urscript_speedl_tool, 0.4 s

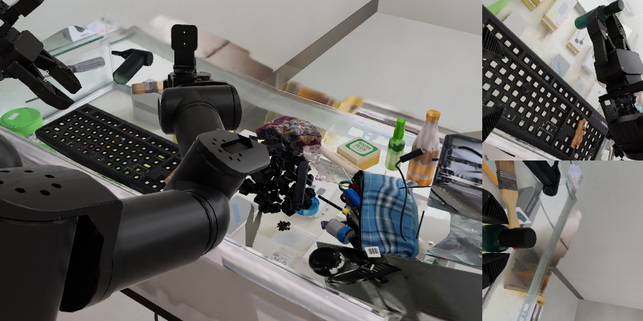R -106 592 1108, -4 34 94, 100 1 4, 32. L -328 555 967, 66 75 0, 0 0 -100, 54. Camera 667, 0 59 81, 100 0 0

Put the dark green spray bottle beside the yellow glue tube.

speedl(in_tool([0.001, 0.000, -0.020, 0.01, 0.00, 0.01]), a=5) # right
rq_move(108) # right
speedl(in_tool([0.000, 0.000, 0.000, 0.00, 0.00, 0.00]), a=5) # left
rq_move(108) # left
